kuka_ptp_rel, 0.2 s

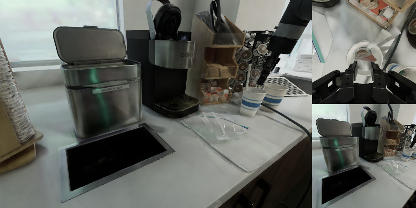R joints -220 -83 102 -115 -82 -56, 525 -219 158, 17 5 -98, 28 -96 0, 26. Camera 261 453 307, 76 -50 -41, -54 -84 2

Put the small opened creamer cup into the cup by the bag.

PTP_REL {A1 0.20, A2 1.11, A3 1.19, A4 -2.33, A5 -0.02, A6 0.21}
